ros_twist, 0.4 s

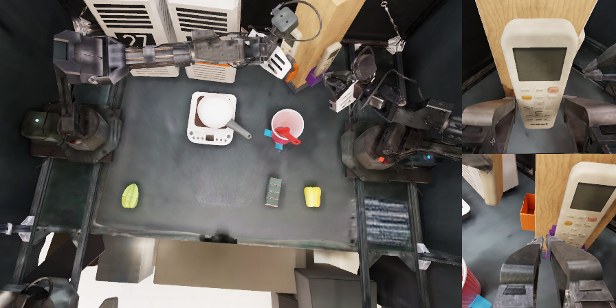R 172 -269 178, 64 63 -44, 70 -71 1, 0. L 200 -143 218, 43 -64 -63, -77 -63 11, 45. Camera -266 -15 873, 26 1 -97, 7 -100 1

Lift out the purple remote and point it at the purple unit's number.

right_twist: {linear: {x: 0.023, y: -0.029, z: -0.002}, angular: {x: 0.05, y: 0.04, z: -0.18}}
right_gripper: {position: 0.000}
left_twist: {linear: {x: 0.034, y: -0.027, z: -0.002}, angular: {x: -0.07, y: -0.17, z: -0.09}}
left_gripper: {position: 0.000}
